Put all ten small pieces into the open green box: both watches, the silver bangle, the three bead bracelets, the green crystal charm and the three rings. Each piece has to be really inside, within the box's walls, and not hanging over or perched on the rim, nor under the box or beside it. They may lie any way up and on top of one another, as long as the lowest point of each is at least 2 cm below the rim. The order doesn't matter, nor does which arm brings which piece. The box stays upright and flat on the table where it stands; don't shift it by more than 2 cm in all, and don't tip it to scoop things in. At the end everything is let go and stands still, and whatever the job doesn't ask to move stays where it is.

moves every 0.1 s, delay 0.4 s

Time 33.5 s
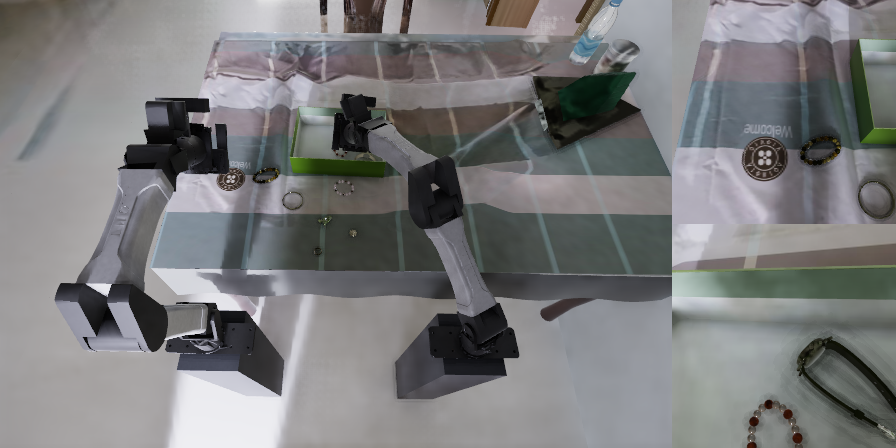C561 R504716438479571567597523507053 L426665382504567574600499496074

R499493501
R499493501
R499493501
R499493501
R499494501
R500494501
R499494501
R499494501
R499495501
R500496501
R500497500
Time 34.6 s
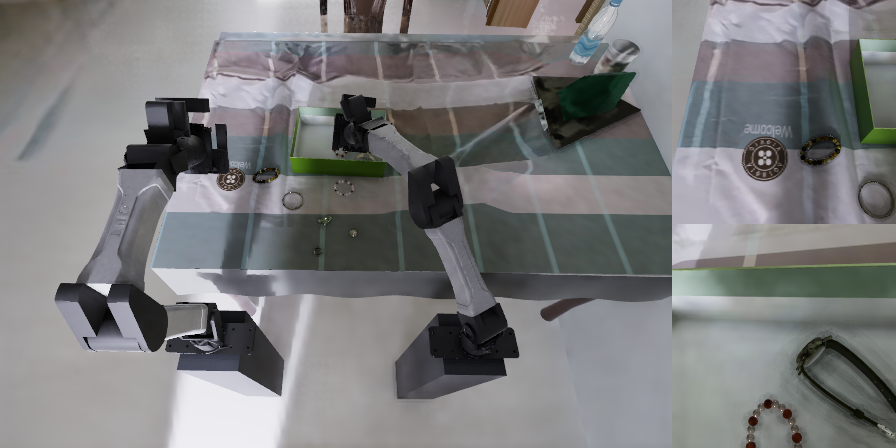C561 R504716438479571567597522506053 L426665382504567574600499496074

hold
hold
hold
R500503500
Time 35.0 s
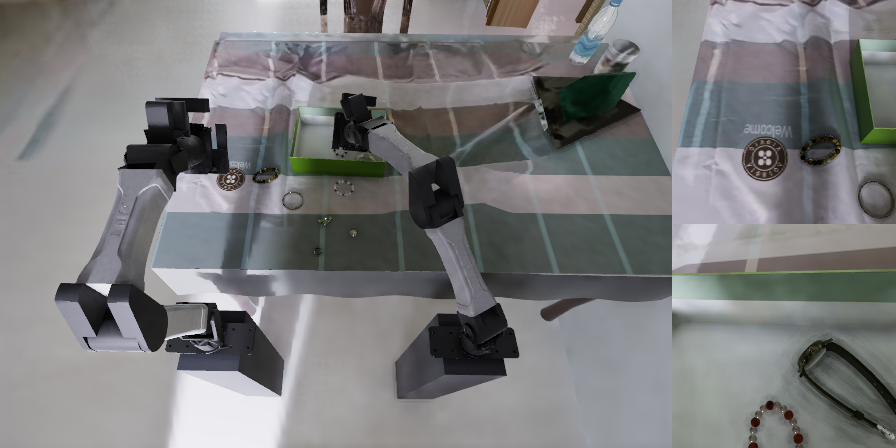C561 R504715438479571568597523507053 L426665382504567574600499496074

R500503500
R500503500
R500503500
R500503500
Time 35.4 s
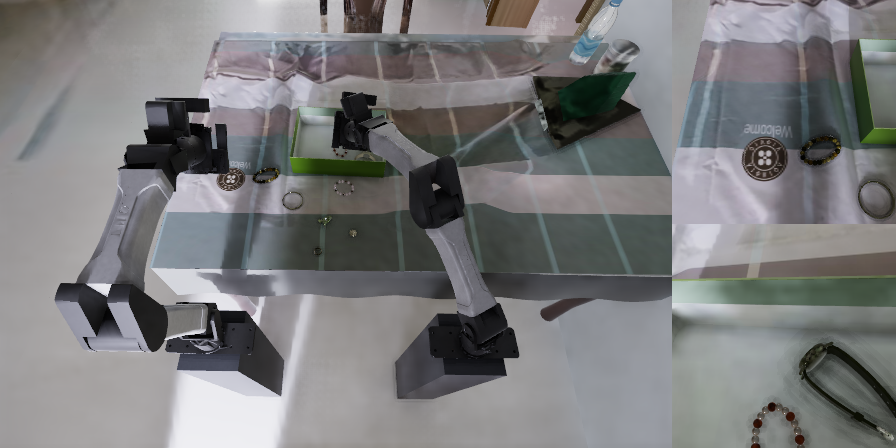C561 R504714438479570568597523507053 L426665382504567574600499496074

R500502500
R500503500
R500492498
R500482497
R502460489
R501436486503498501500
R501425467499491497500
R501428451494483493500
R500452438489473487500
R495473431485465484500
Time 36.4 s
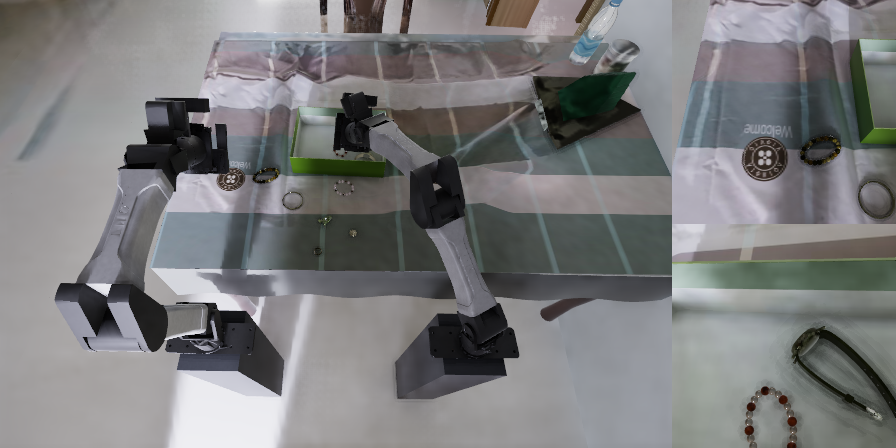C561 R505712435480574564598521506053 L426665382504567574600499496074

R491494424482460482500
R490504425482458483500
R492509425484460485493
R496512423485463486493
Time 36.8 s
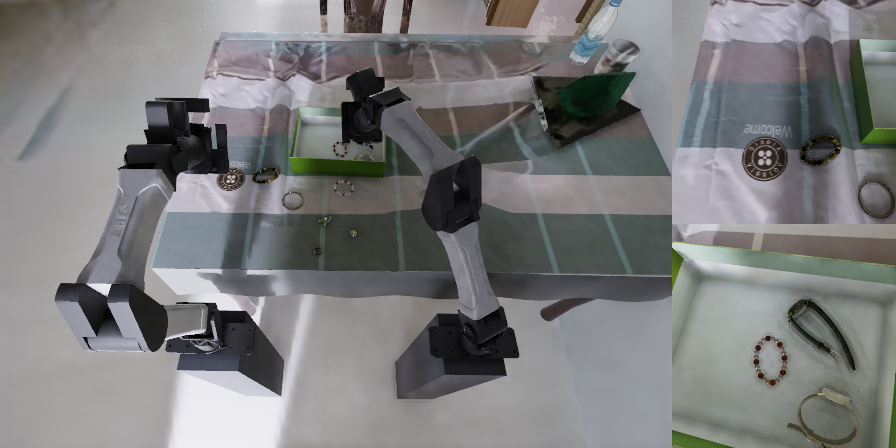C561 R511692418482584551598511516053 L426665382504567574600499496074

R498516426488471489495
R499519432491479493500
R499518446495488497500
R500516455497493499500
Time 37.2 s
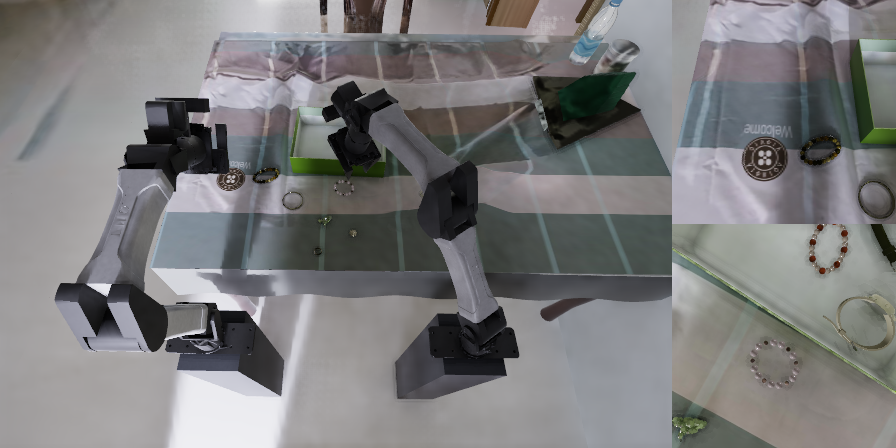C561 R511693392486596524587500550046 L426665382504567574600499496074

R500512468498496499500
R500510475497498499500
R498507485
R498505491
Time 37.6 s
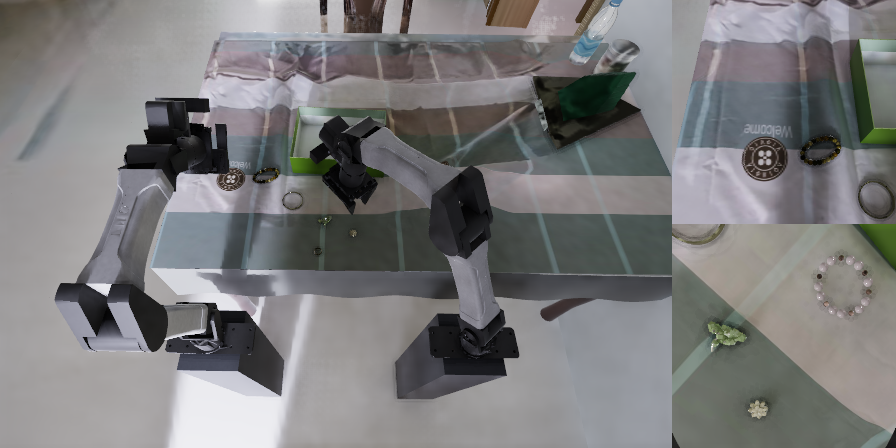C561 R511699371490599512575499567043 L426665382504567574600499496074

R497503493
R497503494
R497503494
R497503494
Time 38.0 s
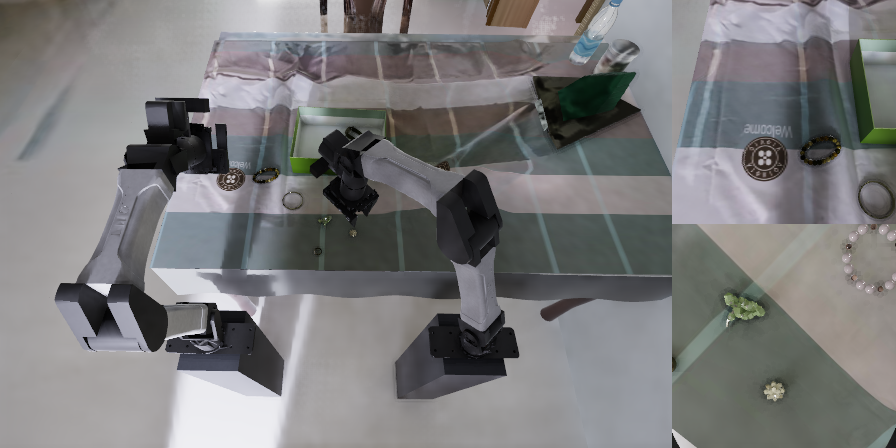C561 R512701365491599511573499568043 L426665382504567574600499496074

R497502494
R498501496
R499500498
hold
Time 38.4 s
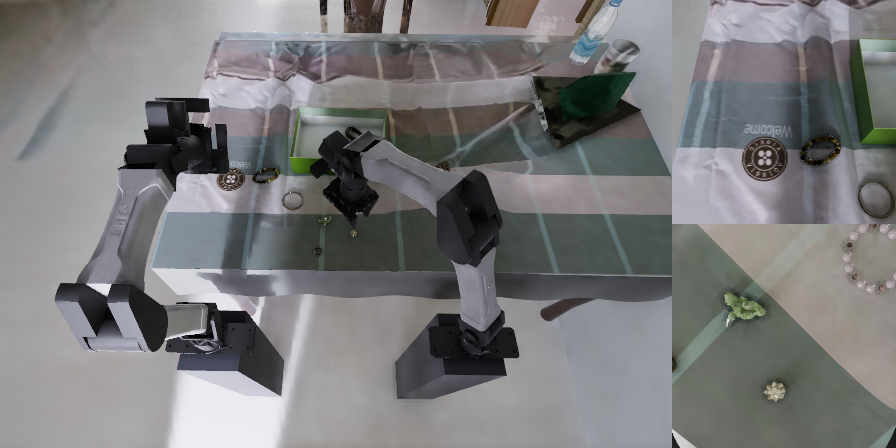C561 R512702365491599510573499568043 L426665382504567574600499496074

hold
hold
hold
R501507499499500499500
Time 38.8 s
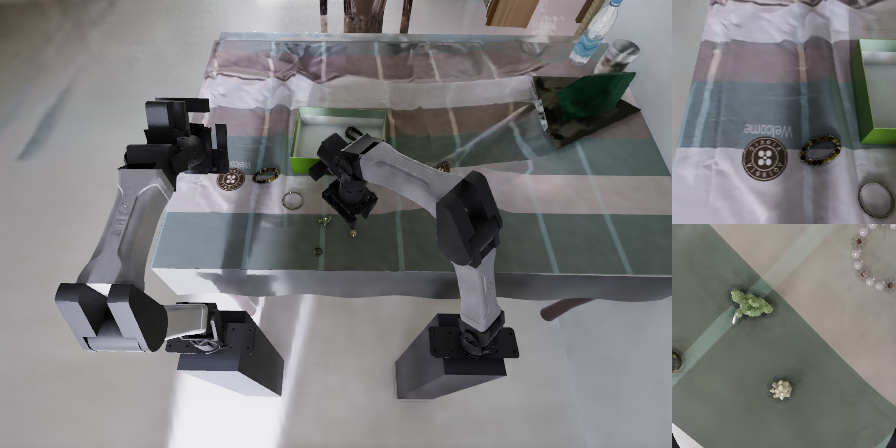C561 R511702363491599510573500568043 L426665382504567574600499496074

R503513497498501498500
R502525498498502498500
R500535500498503498500
R499538502498502498500
R500540502497502497500
R501540501497501496500
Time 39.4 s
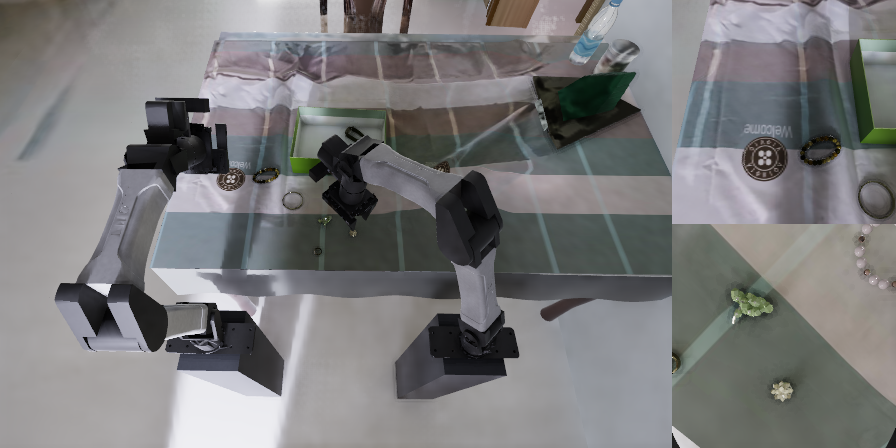C561 R511704363491599510573500568043 L426665382504567574600499496074

R502539500496501496500
R503532499496500496500
R502527500497500496500
R503522499497500496500
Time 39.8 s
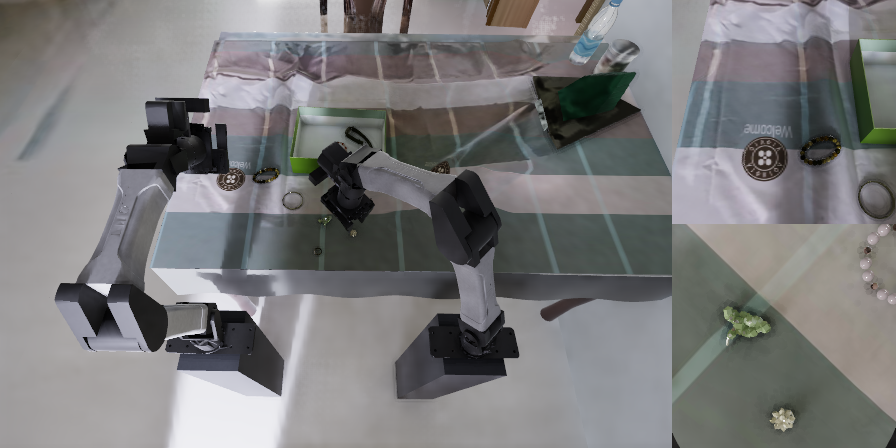C561 R509711365488598513574500567043 L426665382504567574600499496074

R504520498497500496500
R505519497496500496500
R505519497496500496500
R505518497496500496500
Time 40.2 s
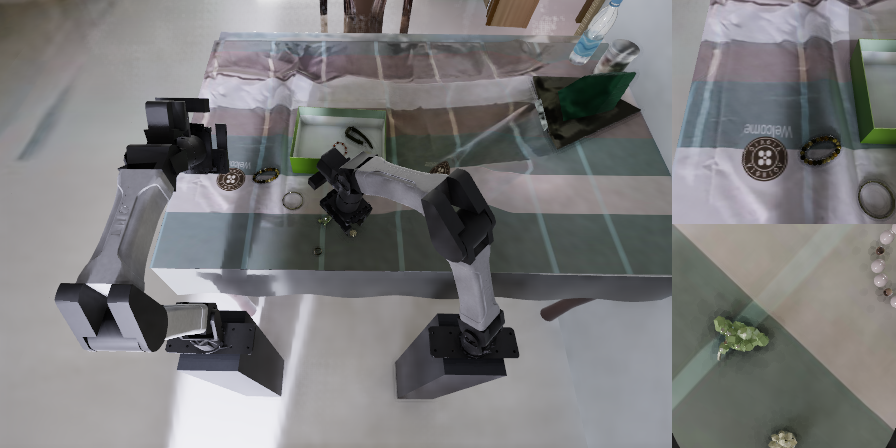C561 R508716366488598513575500567043 L426665382504567574600499496074

R505518497496500496500
R504515498497500496500
R503508499
R502502500
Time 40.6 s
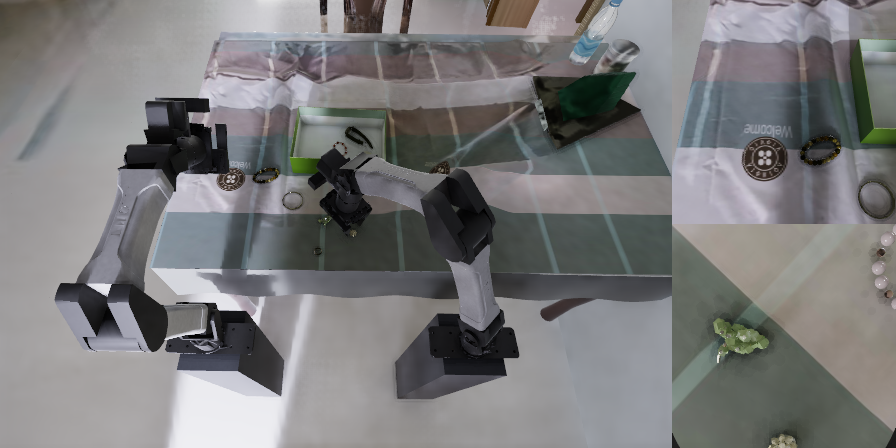C561 R508716366488598513575500567043 L426665382504567574600499496074

hold
hold
R501499501500500500460
R500499500500500500460
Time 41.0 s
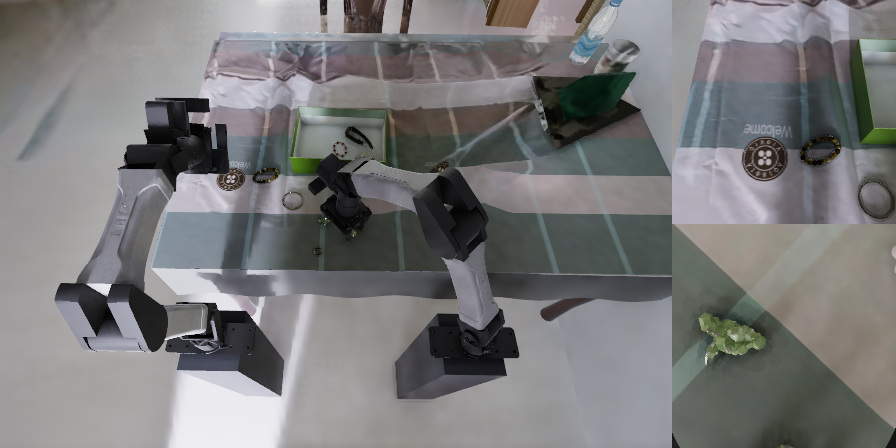C561 R509721365491599510575500567043 L426665382504567574600499496074

R500499500500500500472
R500499500500500500484
R500499501500500500485
R500499501500500500485
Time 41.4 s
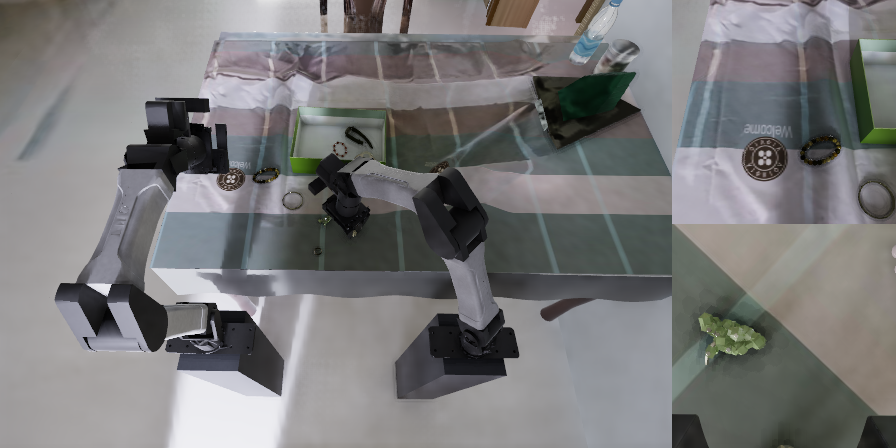C561 R509721365491599510575500567022 L426665382504567574600499496074

hold
hold
hold
hold
hold
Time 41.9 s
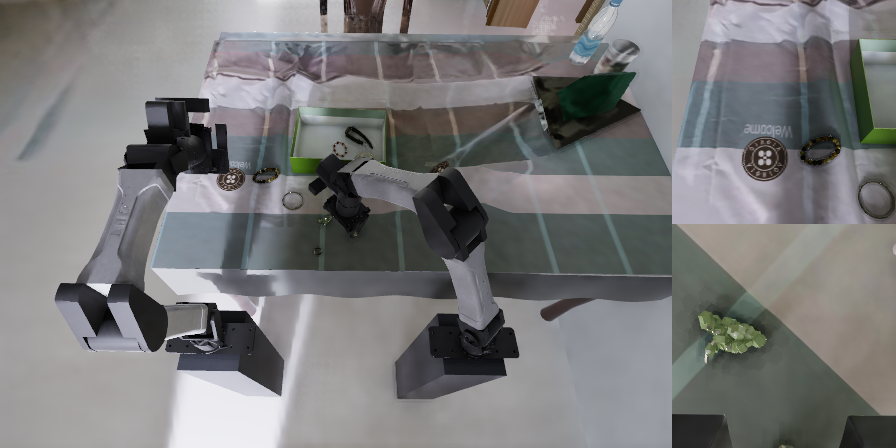C561 R509721365491599510575500567016 L426665382504567574600499496074

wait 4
R498494506
R498489511
R496476525
R496466537502500501490
R495456554507505506490
R495450562511509510490
R496449566515515515490
R496451568517521518490
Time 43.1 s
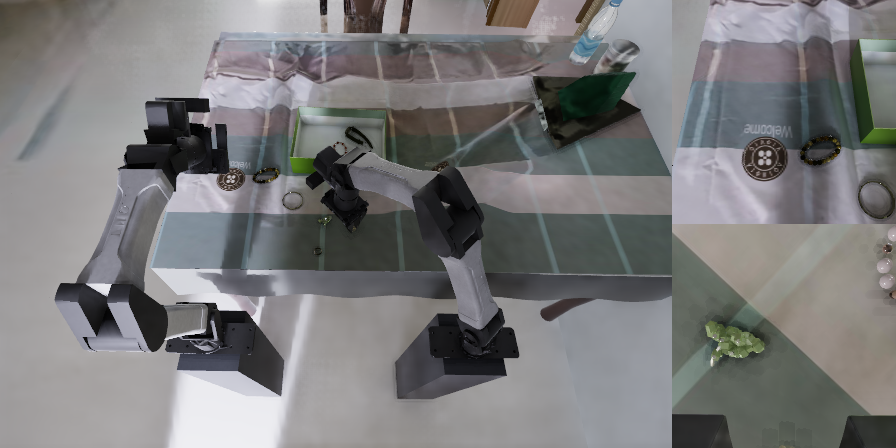C561 R508715368492599508575500566016 L426665382504567574600499496074

R495461569519526522490
R493469573520529524490
R494490571517530524490
R494505573517531525490
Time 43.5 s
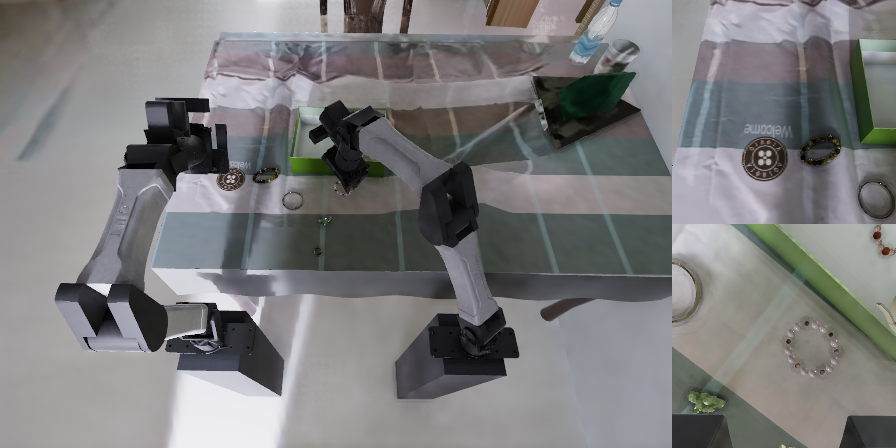C561 R506697390483595524582501557016 L426665382504567574600499496074

R494534563512528521490
R498564550504524516490
R499580536498517509490
R500581527495512504490
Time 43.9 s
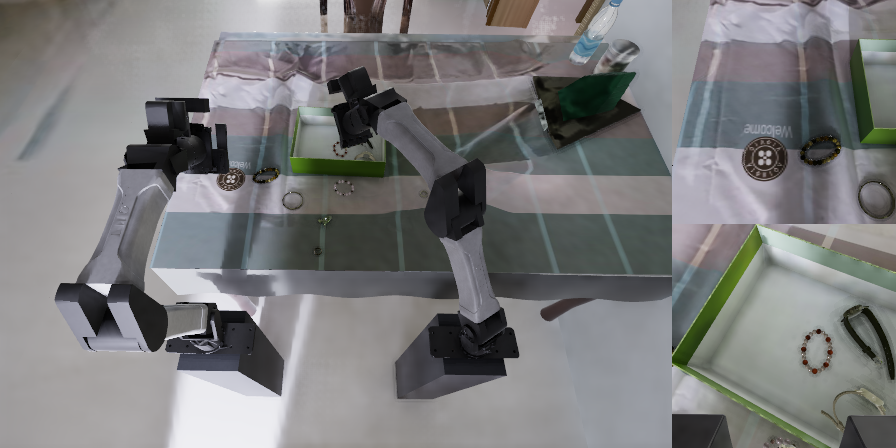C561 R502685418467575557593514535016 L426665382504567574600499496074

R502563519495508501490
R501542518498506501490
R500517518502504502490
R500503517504503503490
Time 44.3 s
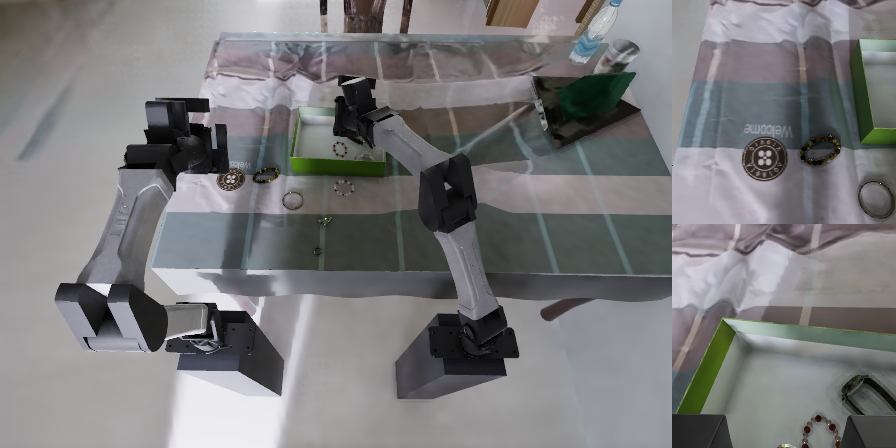C561 R498699437468561573594528518016 L426665382504567574600499496074

R501497513504503502490
R502498509502503502490
R503501506501502501516
R504503504500502501516
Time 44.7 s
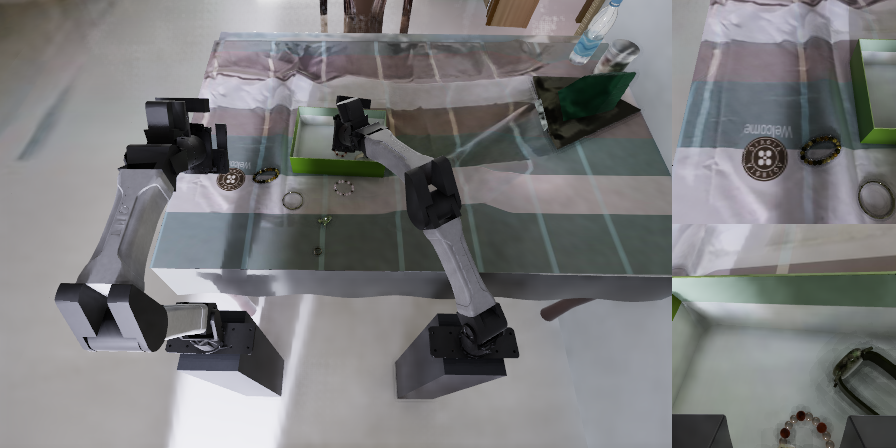C561 R498716440471565570595528513016 L426665382504567574600499496074

R504503504500502501515
R504503504
R503503503
R502501502
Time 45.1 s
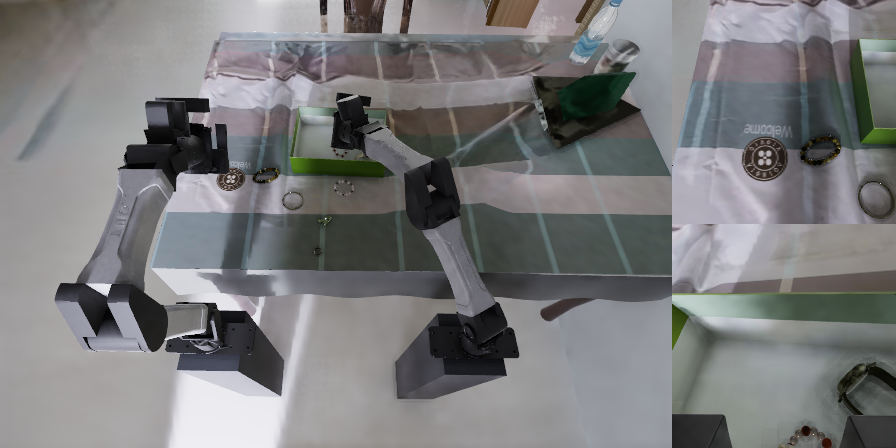C561 R497715442470563572595529513026 L426665382504567574600499496074

hold
hold
hold
hold
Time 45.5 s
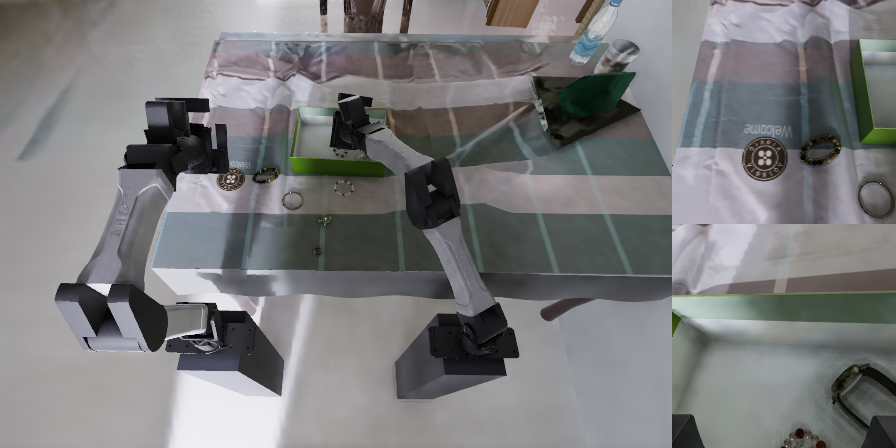C561 R498715443471563572595530512031 L426665382504567574600499496074

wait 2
R501488498501500500500
R503475496
R514456486502500500500
R524436477503500501500
R539422466505500502500
R549414462507499503500
R558430455499497499500
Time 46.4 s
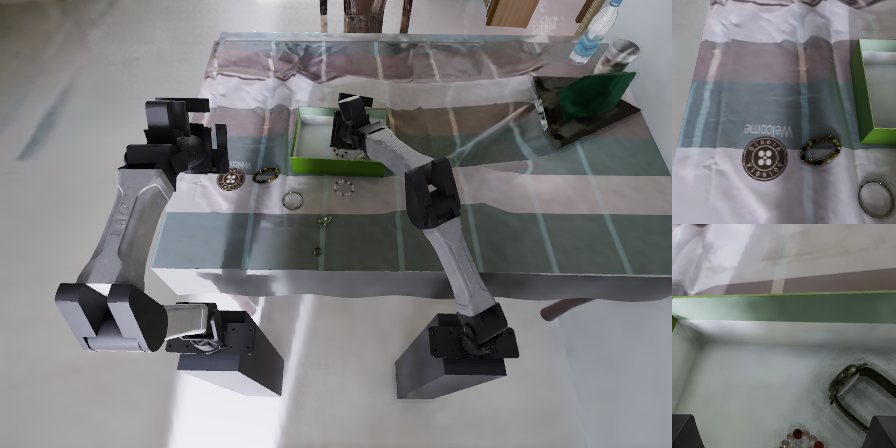C561 R499716442472563572595530511031 L426665382504567574600499496074

R562453450491494494500
R562476445478491487500
R561489443469488483500
R556491452468486483513
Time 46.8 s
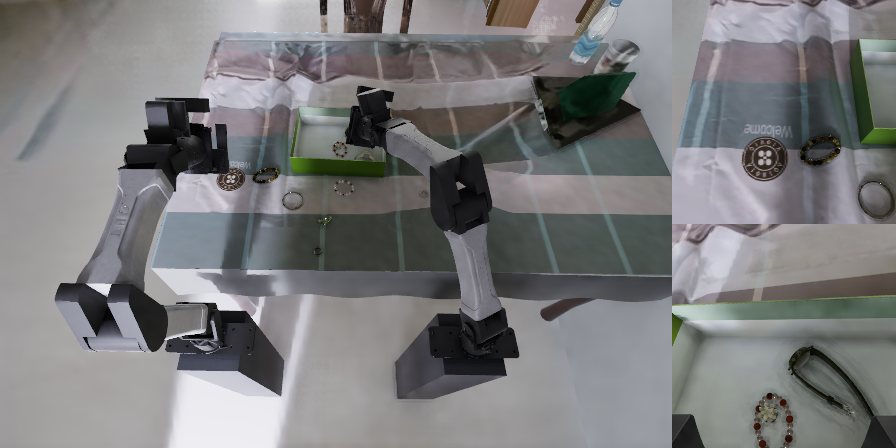C561 R512699432475564573595530507031 L426665382504567574600499496074

R552493466472484485513
R549512470475485486506
R547526471478487488500
R538526476486489492500
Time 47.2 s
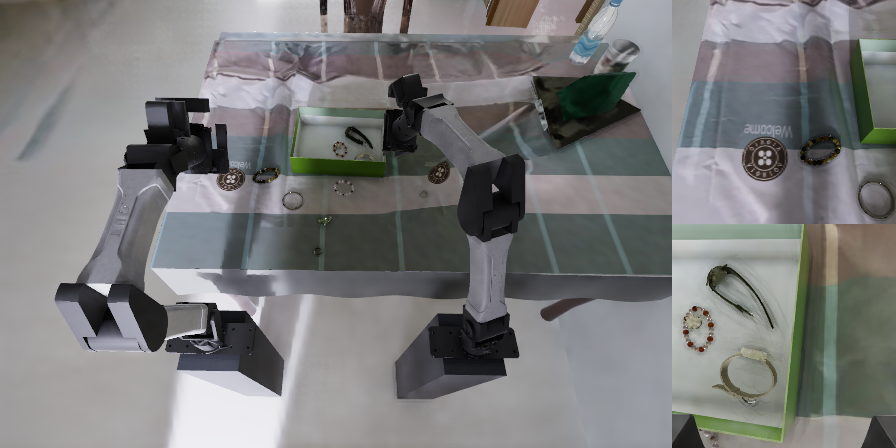C561 R537693411486588545599515502034 L426665382504567574600499496074

R532521479492491495500
R523516481495493497500
R516506484498495498500
R508493491501496500500
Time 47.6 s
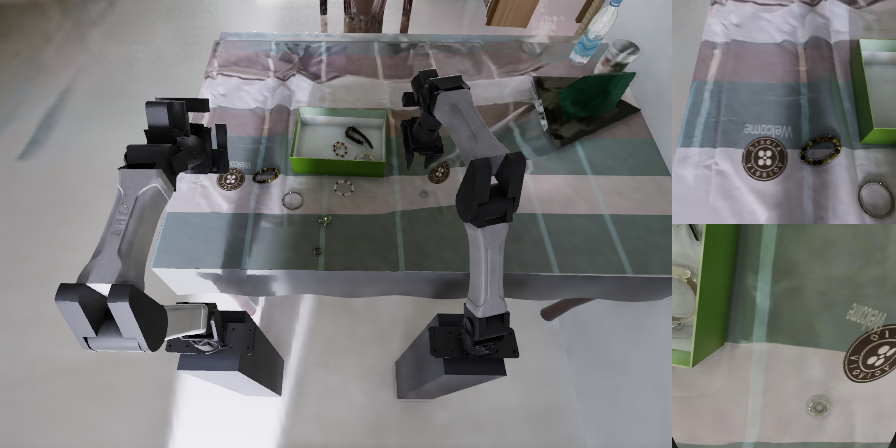C561 R553696401496599516600503508044 L426665382504567574600499496074

R504485493503496500500
R502482495504496500500
R502482495503497500500
R502483495503497500500
